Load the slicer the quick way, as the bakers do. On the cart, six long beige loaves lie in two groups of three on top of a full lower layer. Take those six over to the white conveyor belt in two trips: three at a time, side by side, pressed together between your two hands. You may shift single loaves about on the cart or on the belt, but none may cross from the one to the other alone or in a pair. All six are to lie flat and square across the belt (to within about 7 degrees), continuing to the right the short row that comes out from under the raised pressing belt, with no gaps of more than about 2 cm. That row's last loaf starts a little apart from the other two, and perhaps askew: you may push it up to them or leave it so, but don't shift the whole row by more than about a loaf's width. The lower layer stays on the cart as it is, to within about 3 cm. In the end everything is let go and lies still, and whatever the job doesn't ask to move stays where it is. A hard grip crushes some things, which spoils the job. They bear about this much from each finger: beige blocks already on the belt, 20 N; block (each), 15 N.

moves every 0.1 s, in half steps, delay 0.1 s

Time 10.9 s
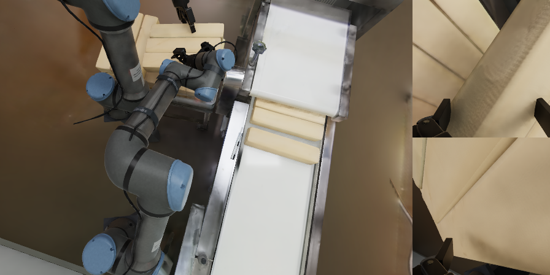C579 R479712377437570534552570451087 L496713420531579447540439432088

R499394462504494500500 L493406454
R499400456 L498410448
R500404446 L506416438
R502408442504504500500 L510420432498504500500
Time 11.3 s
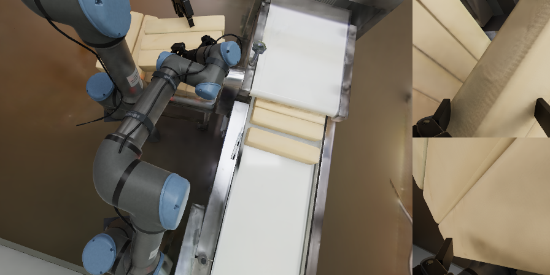C579 R479693369436570531554570454087 L495694413533579448542438434088

R502416438504506500500 L516426424498506500500
R504420436502510500500 L520428423498510500500
R508424436502510498500 L526434421498510500500
R510426434502512498500 L530434419498512502500
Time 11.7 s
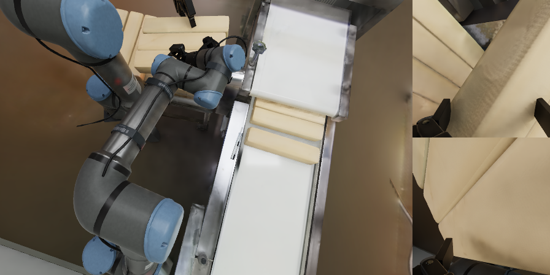C579 R480681359437570534552570452088 L497683402532579447540438432088

R514428436504510500500 L534436421498512502500
R516428436504510500500 L536434423500512502500
R522428441504510500500 L538436425498510500500
R526428441502510500500 L542436425498510500500
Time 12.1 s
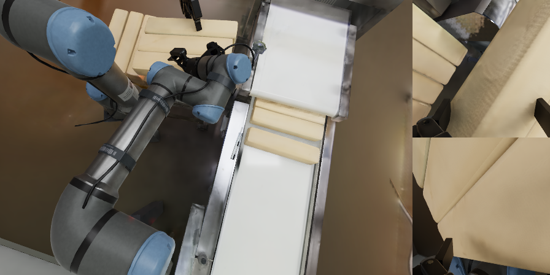C579 R482669347440570538549570449088 L502671389527579445536439430088

R534432441502508500500 L548438427498508500500
R538434441502508500500 L550440427500508500500
R533450455 L540458445
R525466469 L529474461
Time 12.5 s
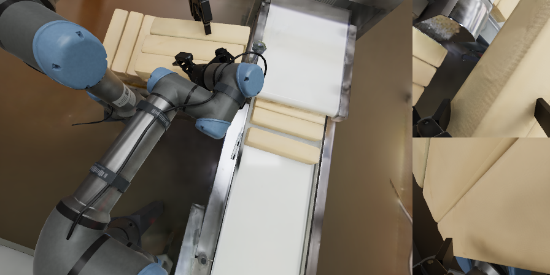C579 R489657334442570542546570445088 L512659375524579444531439428088

R519478481 L521486473
R517478480 L523486471498502500500
R517478480 L521486473
R517478478504502498500 L521486471
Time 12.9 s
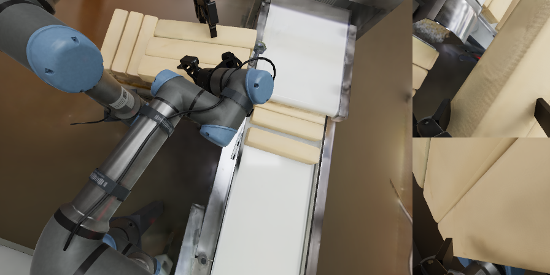C579 R492654330442570542545570445088 L516656370524579443531439427088

R519480481 L521486473
R519480479 L523488471498502500500
R512486488 L515492480
R510488486 L515496478
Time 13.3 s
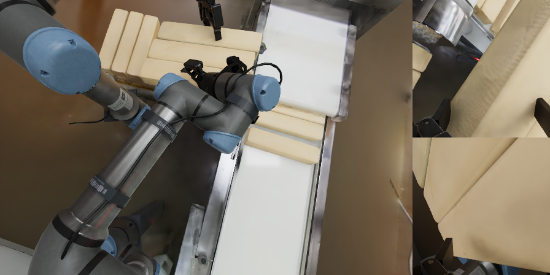C579 R496652326443570543545570445088 L519654366523579443530438427088

R512492484 L515500478
R519494477 L523500471
R519494477502502500500 L521502469
R519494475 L523500469500502500500
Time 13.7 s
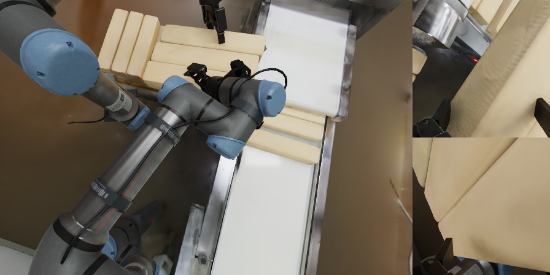C579 R498652322443570543545570445088 L522654363523579443530438427088

R519494475 L521502469
R519496475 L523500469
R519496477 L521500471
R510496484 L515500478
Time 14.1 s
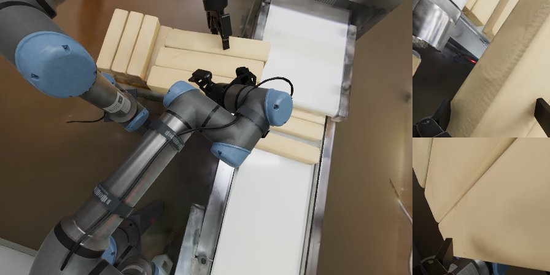C579 R502652318444570544544570444087 L525654358523579443529439427088

R510498484 L513504480
R512500484 L515508478
R519504477 L519510471
R517504476 L521510469
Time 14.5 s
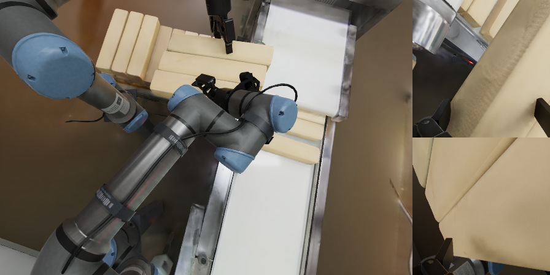C579 R505652314444570544545570445087 L528655354523579443529439427088

R517506474 L519510469
R517504476 L521510469
R519504475 L519510469
R517504476 L521508469
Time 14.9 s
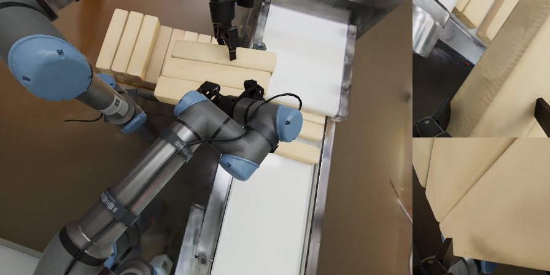C579 R507654310444570544544570445087 L531657350523579443529439427088

R510502484 L513506478
R510504484 L513506478
R513504482 L513510476
R517508476 L519512469
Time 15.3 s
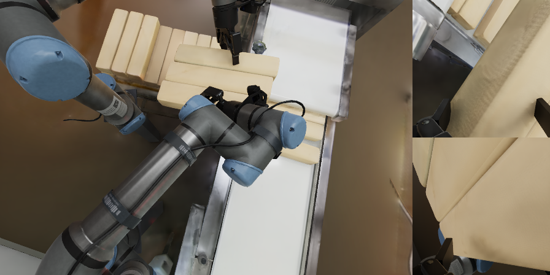C579 R510655307444570544544570445087 L534658347523579443529439427088

R517508476 L519514471
R517508476 L519512471
R517510476 L519514471
R517510476 L519512471
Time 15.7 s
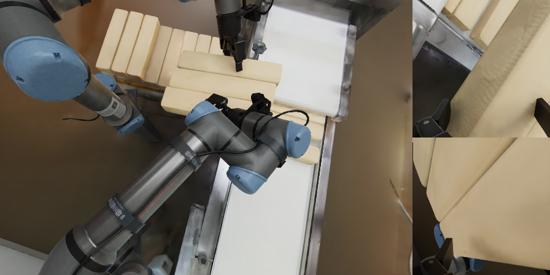C579 R513657302444570544544570445087 L537661342523579443529439427088

R519512477 L519514469
R512508484 L513508478
R512508484 L513508478
R512508484 L513508476
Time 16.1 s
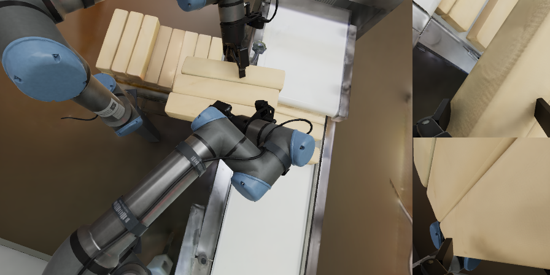C579 R516659298444570544545570445087 L540663338523579443529439427088

R517512476 L519514471
R517514478 L519514471
R517514478 L519514471
R519514479 L517512468
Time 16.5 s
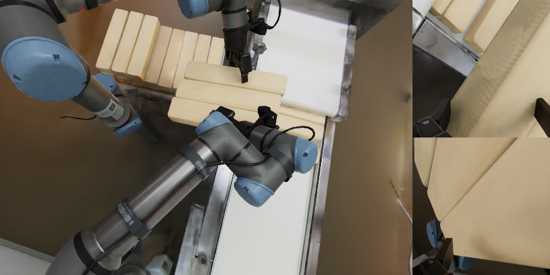C579 R518661294444570544545571445087 L542665334523579443529439427088

R519514477 L517514468
R519512477 L519514469
R510508486 L513510478
R510508486 L513508478
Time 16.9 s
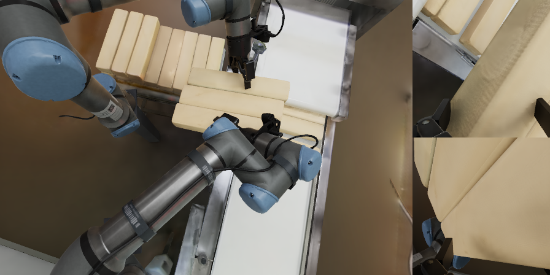C579 R522663290444570544545570445087 L545667330523579443529439427088

R512508484 L513510476
R519512477 L519512469
R519512479 L519514469
R519512479 L519512469
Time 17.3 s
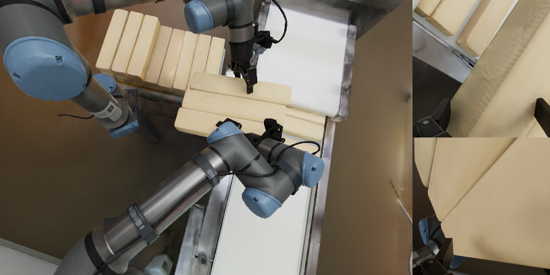C579 R525665286444570544544570445087 L548669326523579443529439427088

R519512479 L519514469
R519510479 L517512468
R519510479 L519514471
R512506486 L513508478
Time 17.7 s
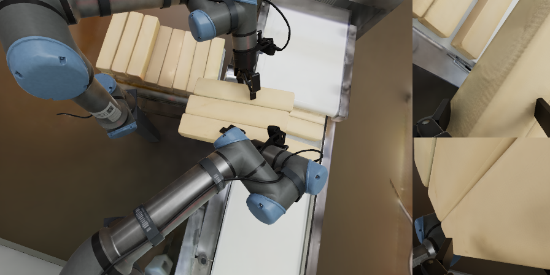C579 R528668281444570544544570445087 L551671321523579443529439427088

R512506486 L513510478498502500500
R514506484 L513508476
R519510479 L519512469
R521510479 L521510469
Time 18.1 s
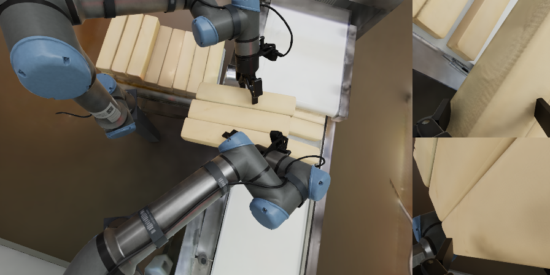C579 R530670278444570544544571445087 L554674318522579443529438427088

R521510481 L521512469
R521510481 L519510469
R519510479 L519510469
R519510479 L519510469
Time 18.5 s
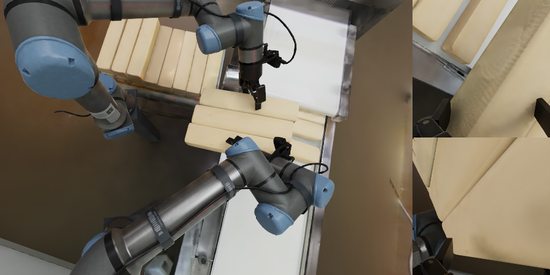C579 R533672273444570544544570445087 L557676313522579443529439427088

R512504486 L513508478
R514504488 L513506478
R514506486 L515508476
R521510479 L521512469
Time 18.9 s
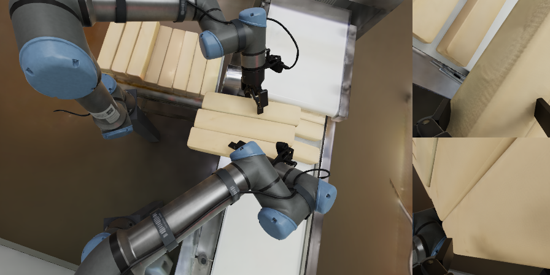C579 R535674270444570544544571445087 L559677310522579443529438427088

R519510479 L521512469
R521508479 L519510469
R521510479 L519510469
R521510481 L519510469
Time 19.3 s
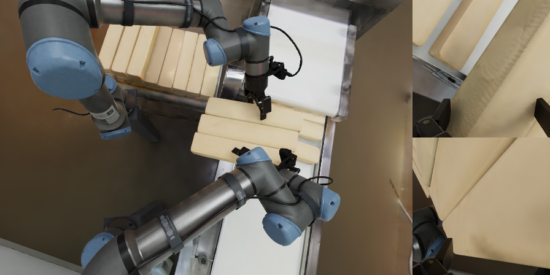C579 R539676266444570544544571445087 L562680306522579443529438427088

R519510481 L519510469
R512504488 L513506478
R514504488 L515506478
R516506486 L515508476
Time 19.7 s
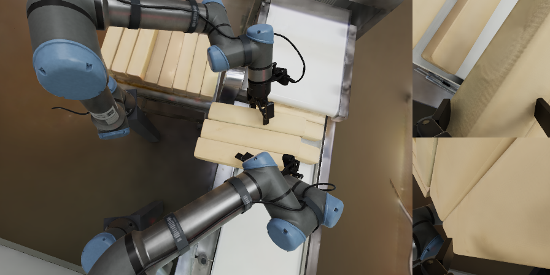C579 R542678262444570544544571445087 L565682301522579443529438427088

R521510479 L521512469
R521510479 L519512469
R521508479 L521510469
R521508481 L519510469
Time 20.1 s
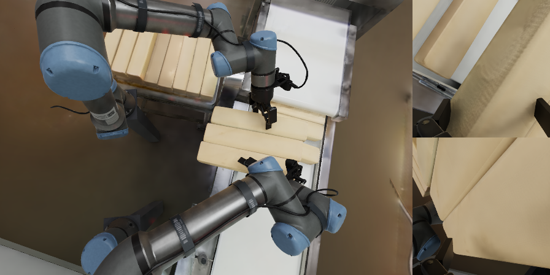C579 R545680258444570544544571445087 L568684298522579442529438427088

R519508481 L519510469
R521510481 L519512469
R514506488 L513506476
R514506488502502500500 L513506476
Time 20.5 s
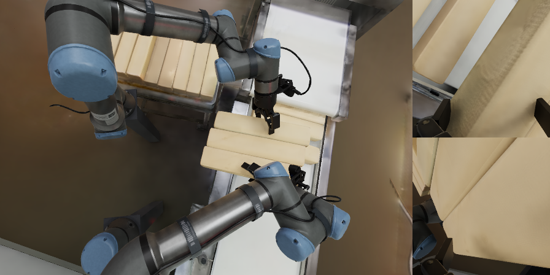C579 R548682253444570544544571445087 L572686293522579443529438427088

R514506486 L515506476
R521508479 L521510469
R521508479 L521512471
R521510479 L519512469
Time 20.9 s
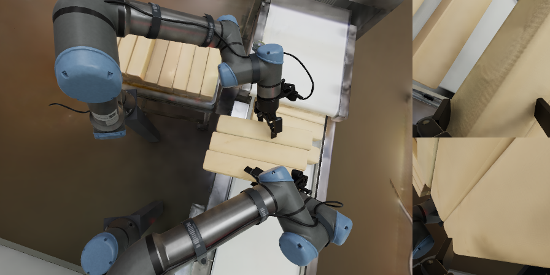C579 R550683250444570545544571444087 L574687290522579442529438427088

R521510481 L519512469
R521510481 L519510469
R521508479 L519510469
R514506486 L513506476
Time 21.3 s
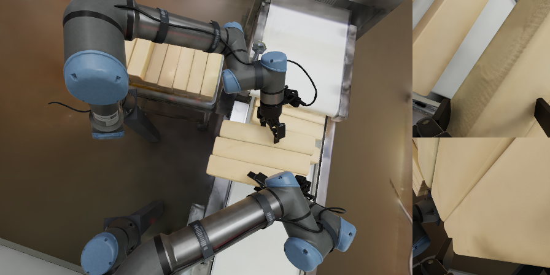C579 R554686245444570544544571444087 L578690285522579443529438427088

R514506486 L513506476
R514506486 L515508476
R521510481 L521510469
R521510481 L521512469
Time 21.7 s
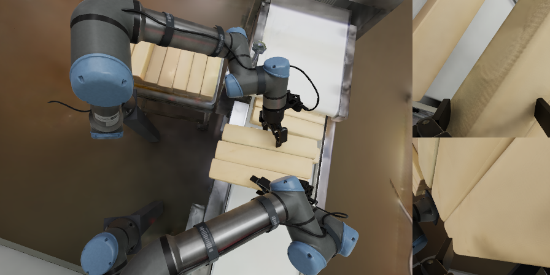C579 R557687242444570545544571444087 L580692282522579443529438427088

R521510481 L519510469
R521510479 L519512469
R521510479 L519510469
R521510479 L519512467
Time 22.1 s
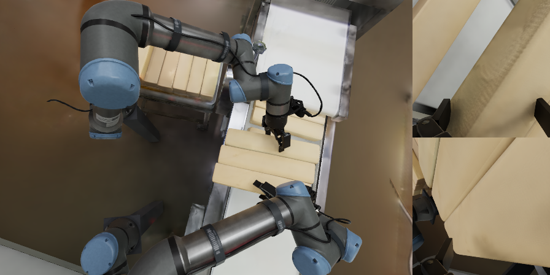C579 R560689238444570545544571444087 L583694278522579443529438427088

R514504488 L513506476
R514506488 L513506476
R516506486 L515508474
R521510481 L519512469
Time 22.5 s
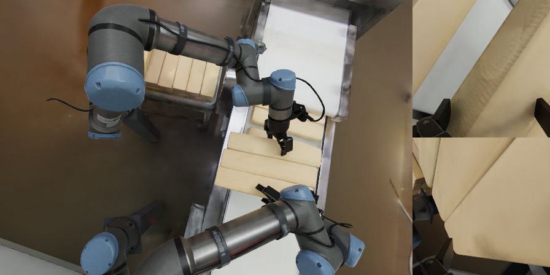C579 R562691235444570545544571444087 L586695274522579443529438427088

R523510481 L519512469
R521512481 L519510469
R521512479 L519510467
R521510479 L519510467
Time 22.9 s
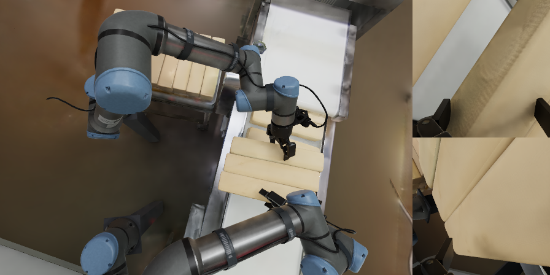C579 R566694230444570545544571444087 L590698270522579443529438427088

R521510481 L519512469
R514506488 L513508476
R514508488 L513508476
R516508486 L513508474
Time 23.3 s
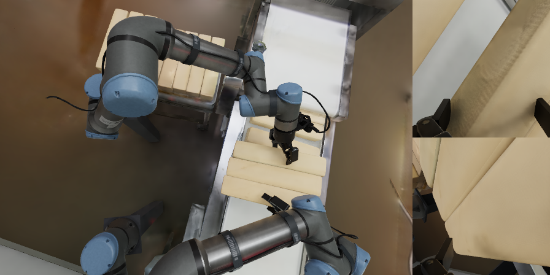C579 R569696226444570545544571444087 L592700266522579443529438427088

R521512481 L519512469
R521512481 L519512469
R521512481 L519512469
R521512481 L519512467
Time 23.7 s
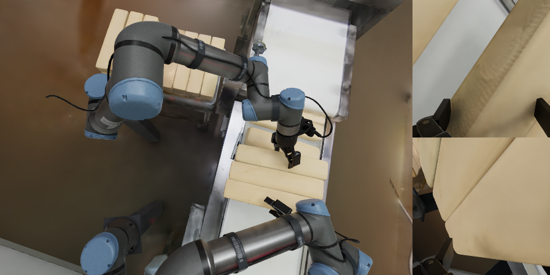C579 R572697223444570545544571444087 L595702262522579443529438427088

R521512481 L517514466
R521512481 L519514467
R514508488 L511508476
R512510490 L511510476
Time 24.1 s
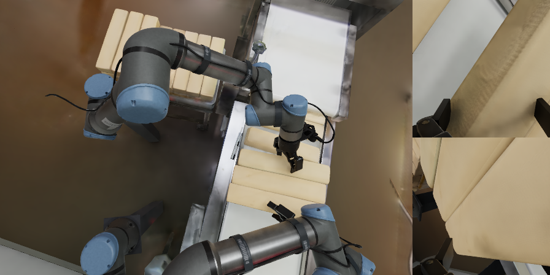C579 R576700218444570545544571444087 L599705258522579443529438427088

R514512488 L511512476
R519518483 L517518470
R521516483 L517516470
R519518483 L517518470
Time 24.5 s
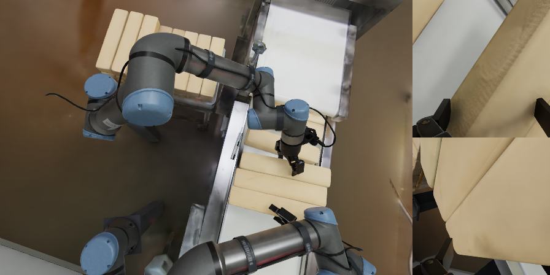C579 R578702216444570545544571445087 L601707255522579443529438427088

R521518483 L517518468
R519518483 L517518468
R518518485 L517516470
R512510492 L509510478
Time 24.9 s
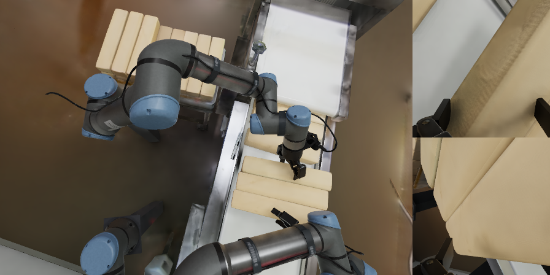C579 R581706212444570545544571445087 L604710251522579443529438427088

R508516496 L504516484
R506522500 L502522486
R506532498 L502532486
R504534500 L502534486
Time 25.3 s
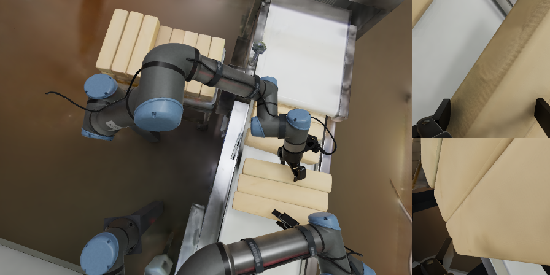C579 R583710210444570545544571445087 L606714249522579443529438427088

R504534500 L502532486
R504534500 L500534486
R504532500 L500532486
R504530500 L500530486
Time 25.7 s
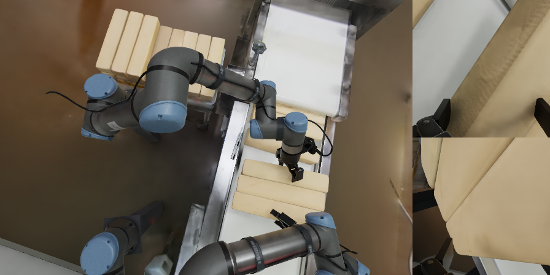C579 R583715209444570545544571445087 L606720248522579443529438427088

R504530502 L500528488
R502528502 L498526488
R500526504 L498524490
R500522504 L498522490
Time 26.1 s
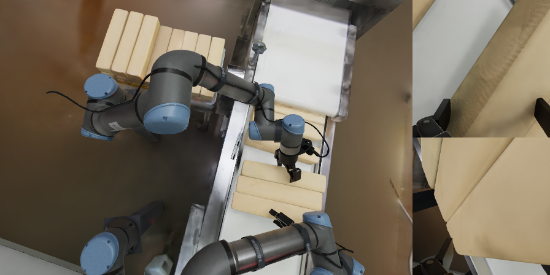C579 R584720209444570545544571445087 L607725248522579443529438427088

R500520506 L498520490
R500518504 L498518492
R500516504 L496516492
R502514506 L496514492
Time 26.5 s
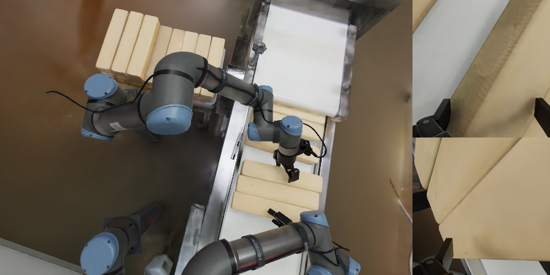C579 R584724208444570545544571445087 L607728248522579443529438427088

R502514506 L498512492
R500512506 L498512492
R500512506 L498512492
R500510506 L498510492
